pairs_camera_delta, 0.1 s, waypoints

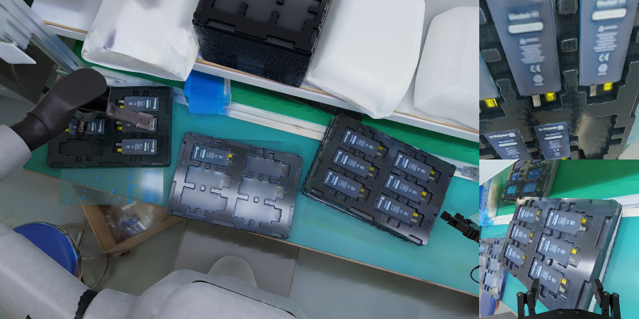R 515 141 865, -49 -49 72, 77 15 62, 71. L -427 -94 983, -42 17 89, -9 97 -23, 53. Camera 998, 0 -19 -98

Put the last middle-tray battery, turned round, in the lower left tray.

R: position x=+0 y=+0 z=+0 rotation rx=-0.1 ry=+0.0 rz=-0.6 | L: position x=+77 y=+13 z=-17 rotation rx=-10.3 ry=+17.7 rz=+36.1 grip=+1
